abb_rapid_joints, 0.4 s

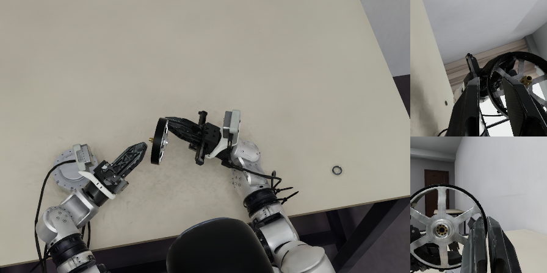R joints -35 -6 -5 36 33 -20 64, 373 -39 200, 42 73 53, 86 -51 1, 4. L joints -45 14 19 40 -53 73 -48, 363 23 157, 38 -89 25, -32 12 94, 21. Camera -120 73 1061, 45 -17 -88, -35 -94 0
T_ROB_R: MoveAbsJ [-34.9,-5.6,-5.1,35.7,33.3,-19.8,64.2], vmax, fine, tool0;
T_ROB_R: g_MoveTo 3.9;
T_ROB_L: MoveAbsJ [-44.9,14.1,19.4,39.6,-52.9,73.4,-48.2], vmax, fine, tool0;
T_ROB_L: g_MoveTo 21.1;

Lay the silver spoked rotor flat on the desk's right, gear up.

T_ROB_R: g_MoveTo 0.0;
T_ROB_L: MoveAbsJ [-45.5,11.1,20.6,37.9,-53.3,72.6,-44.1], vmax, fine, tool0;
T_ROB_L: g_MoveTo 19.8;
